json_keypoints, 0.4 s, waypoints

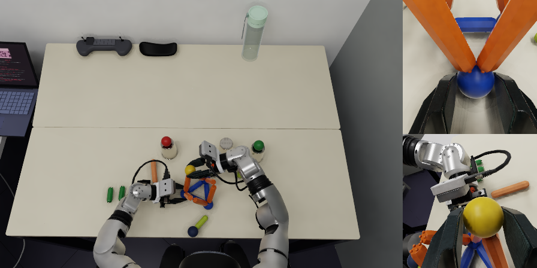R 328 34 130, -11 93 -34, 95 -1 -32, 33. L 285 60 20, 5 -88 -48, -100 -5 -1, 34. Camera 39 2 1020, 42 -1 -91, -4 -100 -1
{"right": {"points": [340.7, -78.2, 171.4, 302.3, 33.9, 138.7, 352.7, 33.5, 121.6]}, "left": {"points": [278.8, 165.3, 77.2, 257.8, 58.7, 19.5, 311.5, 61.3, 20.2]}}

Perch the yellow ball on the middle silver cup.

{"right": {"points": [343.5, -75.4, 187.2, 320.1, 37.7, 152.9, 339.3, 37.9, 146.6]}, "left": {"points": [278.8, 165.3, 77.2, 274.6, 59.6, 19.7, 294.6, 60.5, 19.9]}}
